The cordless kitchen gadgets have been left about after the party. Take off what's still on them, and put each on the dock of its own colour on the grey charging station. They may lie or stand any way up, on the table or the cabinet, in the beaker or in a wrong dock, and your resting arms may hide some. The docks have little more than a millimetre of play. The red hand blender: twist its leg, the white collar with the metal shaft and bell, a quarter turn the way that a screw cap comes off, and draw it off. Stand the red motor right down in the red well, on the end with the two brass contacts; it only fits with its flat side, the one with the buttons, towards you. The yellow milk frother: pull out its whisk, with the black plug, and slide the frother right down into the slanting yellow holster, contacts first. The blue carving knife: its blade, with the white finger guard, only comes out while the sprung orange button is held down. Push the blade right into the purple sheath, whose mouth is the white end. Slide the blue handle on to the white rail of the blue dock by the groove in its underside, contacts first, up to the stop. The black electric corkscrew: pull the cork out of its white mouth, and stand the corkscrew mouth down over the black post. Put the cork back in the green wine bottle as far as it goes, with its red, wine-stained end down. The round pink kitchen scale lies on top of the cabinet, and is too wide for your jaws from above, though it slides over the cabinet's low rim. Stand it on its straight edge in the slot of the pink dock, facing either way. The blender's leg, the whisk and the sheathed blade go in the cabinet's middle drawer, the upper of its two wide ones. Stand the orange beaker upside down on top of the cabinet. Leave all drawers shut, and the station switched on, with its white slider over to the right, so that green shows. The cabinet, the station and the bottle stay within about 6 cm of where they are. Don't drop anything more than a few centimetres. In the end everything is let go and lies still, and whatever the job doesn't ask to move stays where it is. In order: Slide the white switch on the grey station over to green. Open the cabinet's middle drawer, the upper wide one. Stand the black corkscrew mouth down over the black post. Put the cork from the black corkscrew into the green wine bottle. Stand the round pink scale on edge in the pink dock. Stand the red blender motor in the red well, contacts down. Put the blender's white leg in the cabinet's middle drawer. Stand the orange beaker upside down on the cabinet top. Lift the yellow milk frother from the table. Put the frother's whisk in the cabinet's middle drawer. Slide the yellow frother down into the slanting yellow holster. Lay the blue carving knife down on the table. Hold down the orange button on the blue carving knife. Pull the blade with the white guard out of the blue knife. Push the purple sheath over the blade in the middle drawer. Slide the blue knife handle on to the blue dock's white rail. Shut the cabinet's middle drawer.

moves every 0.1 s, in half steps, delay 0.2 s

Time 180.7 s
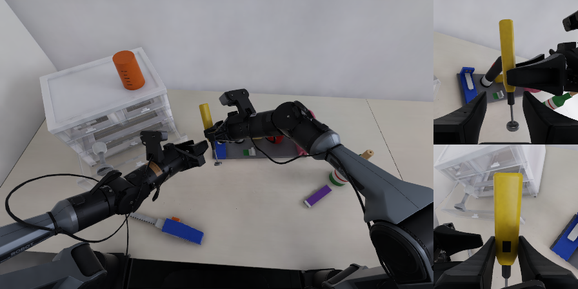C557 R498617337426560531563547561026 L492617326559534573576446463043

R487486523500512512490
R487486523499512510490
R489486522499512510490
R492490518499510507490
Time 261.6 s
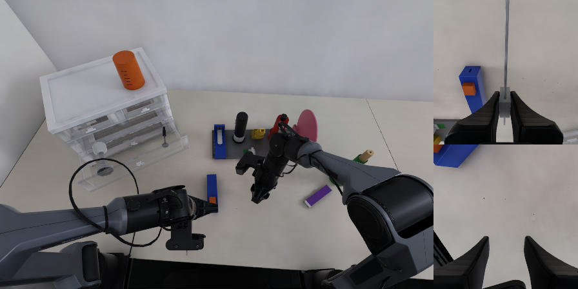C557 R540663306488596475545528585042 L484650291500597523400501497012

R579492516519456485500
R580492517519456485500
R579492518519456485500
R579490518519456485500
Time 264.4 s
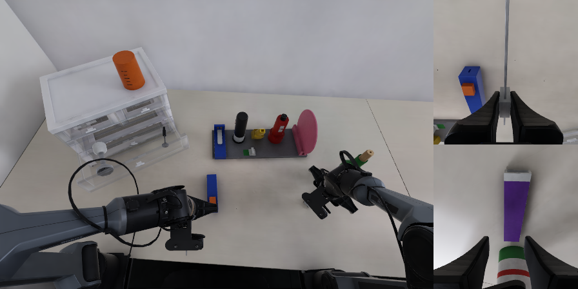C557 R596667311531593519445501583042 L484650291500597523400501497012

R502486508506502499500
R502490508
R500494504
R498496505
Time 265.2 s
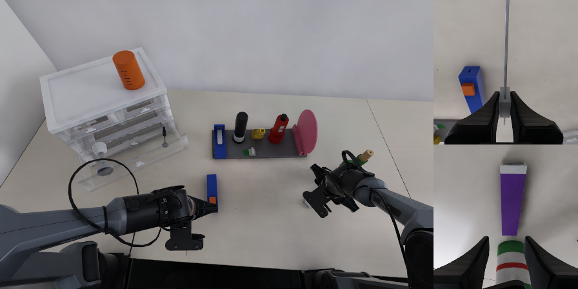C557 R596665312532592522446499584042 L484650291500597523400501497012

hold
R502514508498500501500
R507528517
R511538517496502502500
R513544516
R515542510
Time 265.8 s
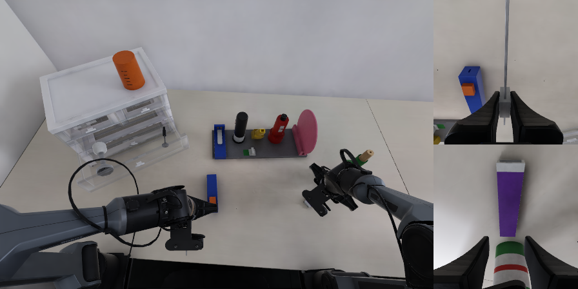C557 R597668314532592521445500584042 L484650291500597523400501497012

R514540508
R509526504
R504516500
R503510496496500502460
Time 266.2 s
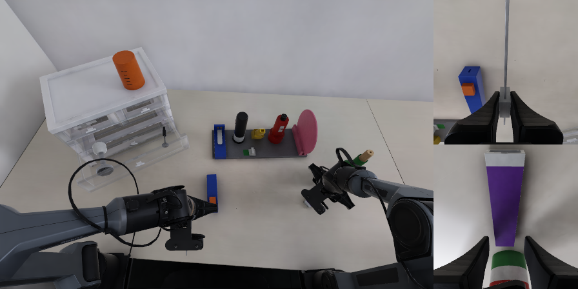C557 R599673316532592521446499584042 L484650291500597523400501497012

R503508494496502502460
R502508495496502502473
R502508495498500501477
R500506496498500501477
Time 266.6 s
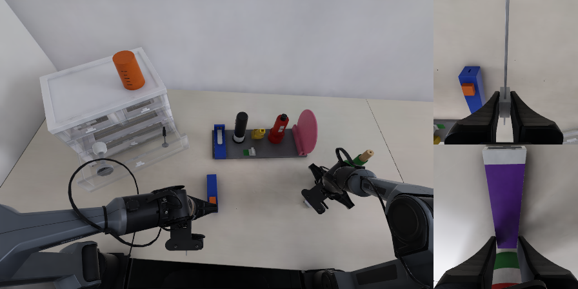C557 R599673316532592521446499584025 L484650291500597523400501497012

R500506496498500501477
R500506496
R500506496
R500506496
R500506496
R500490496
R500476496
R500458496
R499442498
R503438501
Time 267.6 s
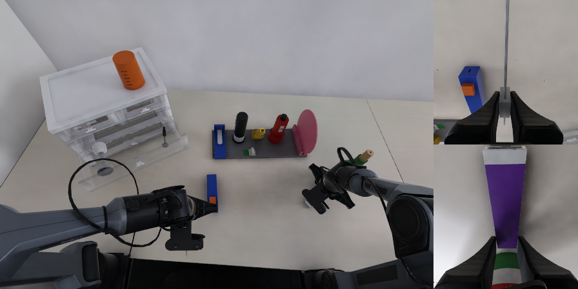C557 R599672316530593520445499583025 L484650291500597523400501497012

R502442499
R502460499
R502474499
R502484499
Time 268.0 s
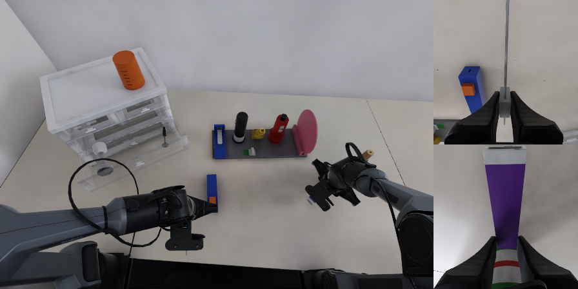C557 R599665316530593521445499584025 L484650291500597523400501497012

R502484499
R502484499
R503484501
R503488501
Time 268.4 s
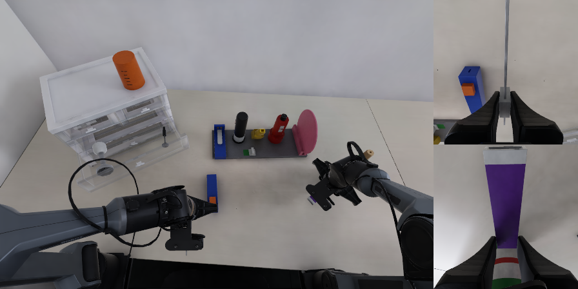C557 R599664316530593520445500584025 L484650291500597523400501497012

R500494500
hold
hold
hold
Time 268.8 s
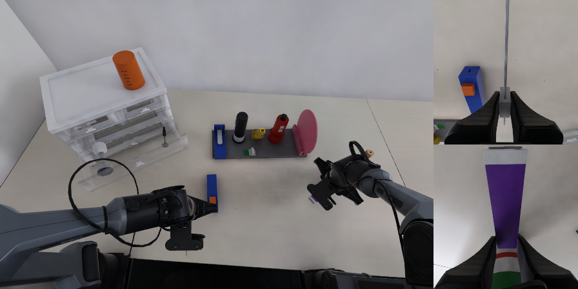C557 R599663316531593521445499584025 L484650291500597523400501497012

hold
R484490513507496501490 L505496509497486495490
R470482524514492501490 L510492515495474491490
R452470538522486502490 L516488521492464486490
R444462547529482502490 L519484526493460483490
R451466543526484502490 L516488521493468488490
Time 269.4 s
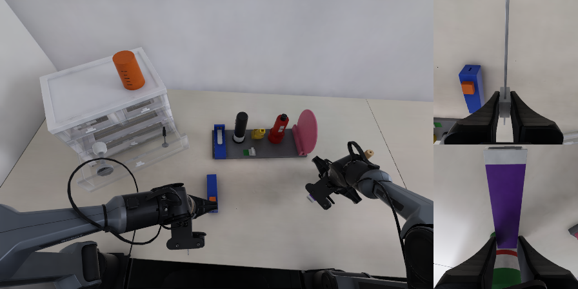C557 R595660318530592526443496582025 L484649292502598522401504488012

R450462546527482503490 L515492519494468489490
R445460546530480504490 L514492522491466489490
R447460545528482505490 L513492520491468489490
R445456549530480504490 L514490522491468489490
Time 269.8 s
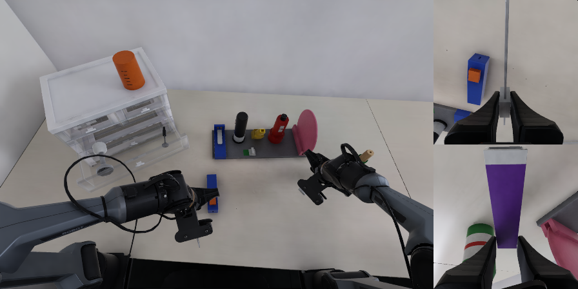C557 R587654325526588541436484575025 L486647295505598519405511470012

R443454550530480504490 L517490523493466488490
R446454548528480505490 L514492522494468489490
R443448550529480507490 L514492522493468488490
R441442551530478509490 L517490523491466487490
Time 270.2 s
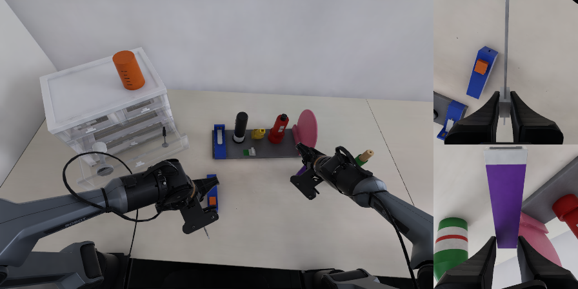C557 R579648332519581555429473565025 L488645298509598517413515454012

R444444547527480508490 L517490523491468489490
R444442547529478507490 L518490524493468488490
R442440548529478507490 L515490524492466486490
R443440545527478508490 L515492524493468488490
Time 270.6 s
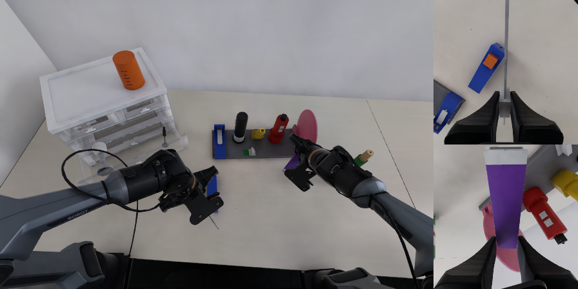C557 R571640338511574567425462554025 L490643300512598515422519440012

R439438547528476510490 L518490524492466486490
R437436546526476511490 L519488526492466486490
R441442542524476510490 L516490525492468486490
R439442543524476510490 L517488527492468486490
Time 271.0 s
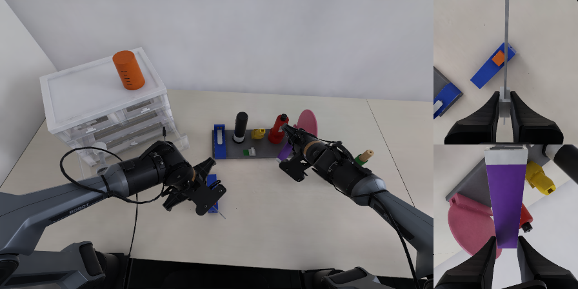C557 R563631345501564577421453540025 L491642303516598513435520427012

R435444543524472510490 L518488529492466486490
R437450539523474508490 L520488528492468486490
R437448539524474510490 L518488529492466486490
R435444540524472510490 L518488529491464484490
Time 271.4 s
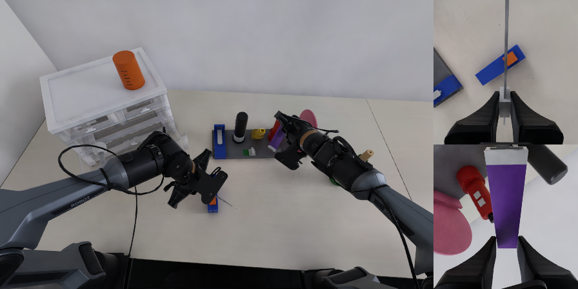C557 R555622352488553584420445524025 L492640306520597512450521416012

R441450537521474509490 L517488527492468486490
R441446537522474511490 L518488529494468485490
R444442540524474510490 L520486532493466483490
R450446537521476509490 L520488532494468485490
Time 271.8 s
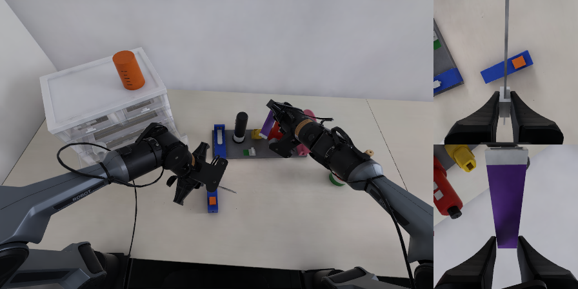C557 R546614358475543587421439507025 L494638308524596511465519408012

R452440538522478511490 L520486532494468485490
R451436539521476513490 L520486532493466483490
R451438536522476511490 L520486532493466483490
R449436535521476509490 L521484534495466482490
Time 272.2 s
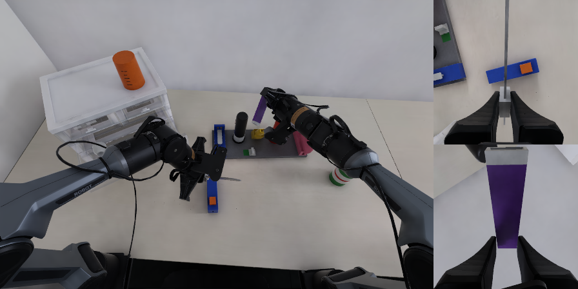C557 R539604365463530588424435491025 L495637311529595511482517403012

R448434533521474509490 L519484535495468482490
R449434532519474510490 L519484535496468484490
R443438529518472508490 L519484535493466483490
R437442526517472506490 L520484537493466483490
